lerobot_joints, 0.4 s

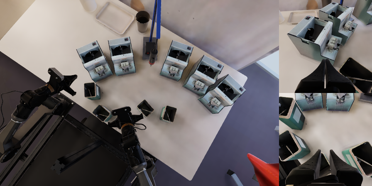R joints 59 65 -44 -2 38 10, 170 -56 188, 36 46 -81, 74 -67 -5, 16. L joints 2 21 -18 -17 39 19, 179 264 184, 80 -12 -59, -16 -99 -1, 0. Camera 171 -138 989, 15 9 -98, 55 -84 1
{"right_j1.pos": 58.6, "right_j2.pos": 65.4, "right_j3.pos": -44.0, "right_j4.pos": -2.0, "right_j5.pos": 37.8, "right_j6.pos": 9.9, "right_grip.pos": 16, "left_j1.pos": 2.4, "left_j2.pos": 21.3, "left_j3.pos": -17.8, "left_j4.pos": -17.0, "left_j5.pos": 38.7, "left_j6.pos": 19.4, "left_grip.pos": 0}

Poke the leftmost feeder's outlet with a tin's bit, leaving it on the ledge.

{"right_j1.pos": 65.9, "right_j2.pos": 76.7, "right_j3.pos": -54.6, "right_j4.pos": -3.8, "right_j5.pos": 40.3, "right_j6.pos": 11.2, "right_grip.pos": 15, "left_j1.pos": 13.5, "left_j2.pos": 26.2, "left_j3.pos": -19.3, "left_j4.pos": -33.9, "left_j5.pos": 47.7, "left_j6.pos": 40.1, "left_grip.pos": 0}
